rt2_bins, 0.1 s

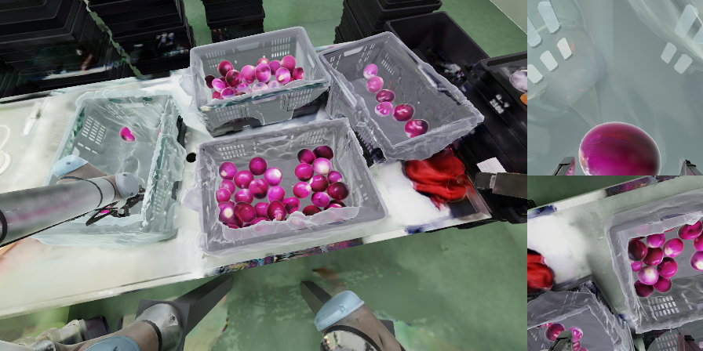R 374 -365 558, 47 3 -88, 1 100 4, 87. L 372 516 56, -24 -27 -93, -76 65 1, 88. Camera 256 -14 835, 36 5 -93, 7 -100 -3

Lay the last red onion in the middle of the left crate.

0 128 128 128 128 128 128 0 129 129 130 128 128 128 0
